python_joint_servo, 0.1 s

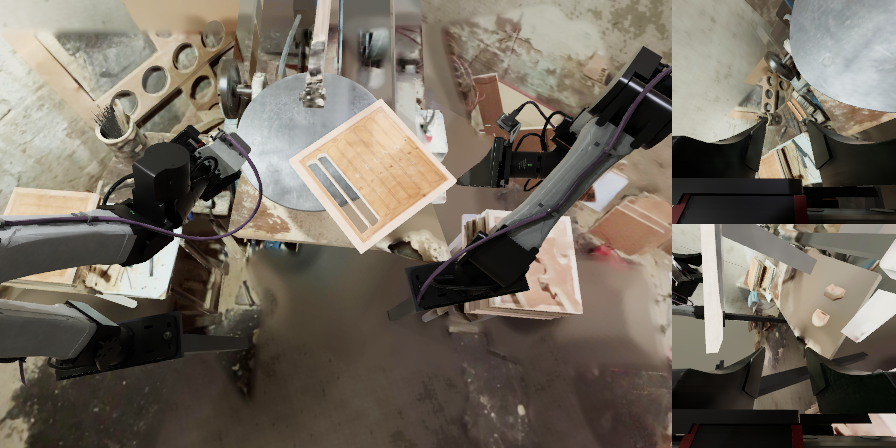R joints -52 150 76 -68 -55 -82, 223 -403 -84, 37 86 -35, 25 -45 -86, 64. L joints -41 90 23 37 -18 36, 317 132 46, 82 -30 -48, -56 -53 -64, 64. Camera -64 -56 702, 29 -6 -96, -18 -98 0
right.servo_j([-0.903, 2.624, 1.320, -1.184, -0.967, -1.432])
right.gripper.move(0.064)
left.servo_j([-0.712, 1.575, 0.408, 0.642, -0.321, 0.631])
left.gripper.move(0.064)

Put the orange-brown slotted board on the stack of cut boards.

right.servo_j([-0.971, 2.587, 1.297, -1.356, -1.102, -1.393])
left.servo_j([-0.987, 1.470, 0.332, 0.694, -0.631, 0.741])
left.gripper.move(0.070)
